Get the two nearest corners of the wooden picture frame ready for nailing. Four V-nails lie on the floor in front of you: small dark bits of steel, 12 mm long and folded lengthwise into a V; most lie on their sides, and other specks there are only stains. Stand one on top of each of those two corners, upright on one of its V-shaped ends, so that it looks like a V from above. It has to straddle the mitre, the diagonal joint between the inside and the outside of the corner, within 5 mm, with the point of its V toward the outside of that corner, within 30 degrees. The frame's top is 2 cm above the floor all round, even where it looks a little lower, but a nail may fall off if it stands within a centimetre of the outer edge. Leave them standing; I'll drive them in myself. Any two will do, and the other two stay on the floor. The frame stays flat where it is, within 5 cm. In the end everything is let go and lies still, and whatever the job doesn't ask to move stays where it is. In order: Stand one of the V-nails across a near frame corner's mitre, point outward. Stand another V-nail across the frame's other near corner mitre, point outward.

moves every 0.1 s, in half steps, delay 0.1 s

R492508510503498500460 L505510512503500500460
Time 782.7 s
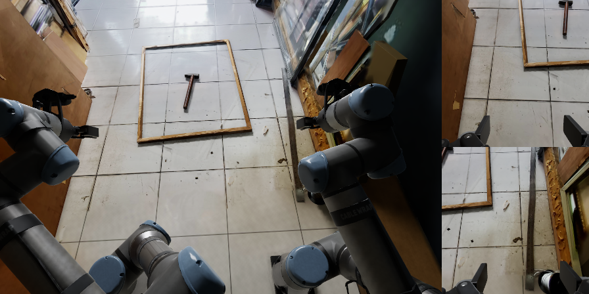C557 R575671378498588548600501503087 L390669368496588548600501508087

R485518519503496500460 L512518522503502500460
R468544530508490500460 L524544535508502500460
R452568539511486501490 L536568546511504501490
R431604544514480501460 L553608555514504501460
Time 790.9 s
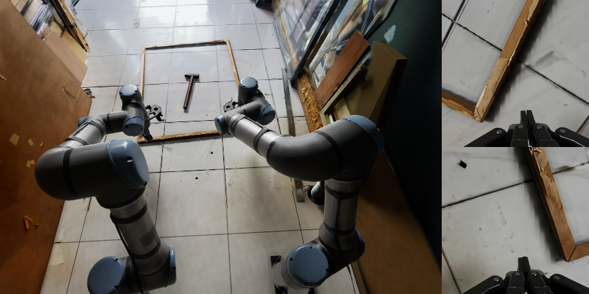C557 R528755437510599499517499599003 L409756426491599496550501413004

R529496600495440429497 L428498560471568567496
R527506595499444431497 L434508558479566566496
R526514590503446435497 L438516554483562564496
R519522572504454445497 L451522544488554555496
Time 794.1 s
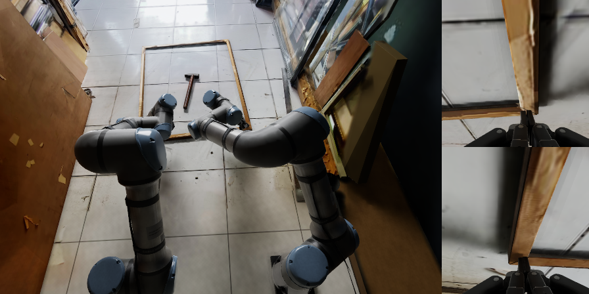C557 R534768455557581515474500597002 L396769438441581499501499400004

hold
hold
hold
R500500500500500500522 L500498500500500500521
R499498499500500500522 L500498500500500500521
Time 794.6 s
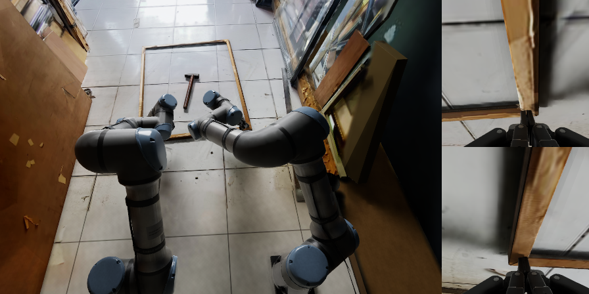C557 R534768455557581515474500597002 L396769438441581499501499400004

R499498499500500500522 L500496500500500500521
R499498499500500500522 L500496500500500500521
R496488498501500501509 L503486500500500500515
R493476498 L507476499
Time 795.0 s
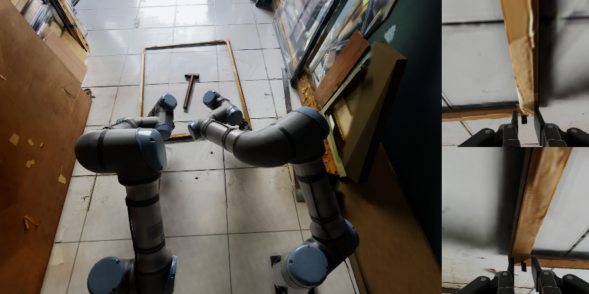C557 R534768455557581515474500597024 L396769438441581499501499400024

R486454497 L514454501
R479434495 L520434501
R475422496 L523424501
R472416496 L525418501
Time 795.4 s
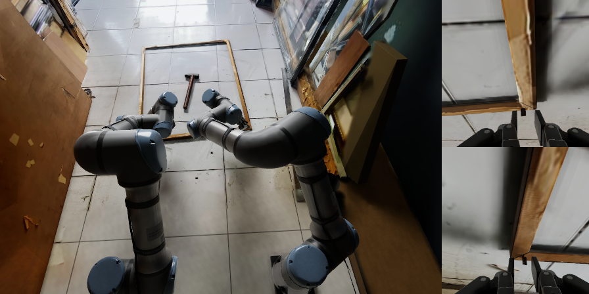C557 R533764455557581515474500597024 L398764438441581499501499400025

R476424497 L523426501
R479434498 L520436501
R485448498 L516452499
R489460499 L511464501
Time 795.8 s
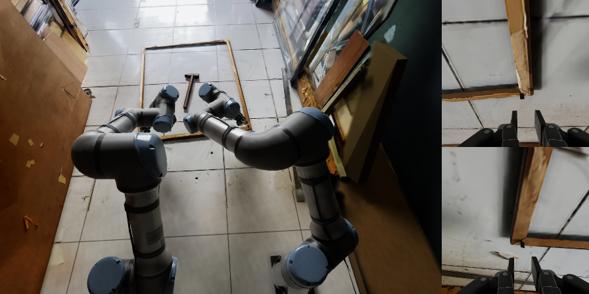C557 R530755454557581515474500597024 L401756438441581499501499400025

R492472500 L507476499
R496482501 L503484500
R496488501 L503490500
R497492503 L500494500
